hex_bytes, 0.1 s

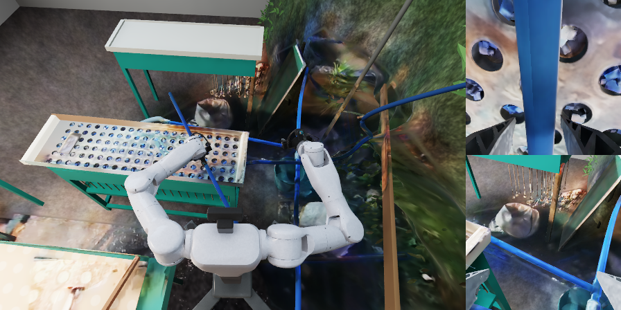R 277 1043 727, -18 60 78, 97 -2 24, 82. L -203 1221 732, 0 93 37, -88 17 -45, 35. Camera 1279, -1 86 52, 100 2 0

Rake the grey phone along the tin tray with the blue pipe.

80080080080080080001D801806818800800800A35
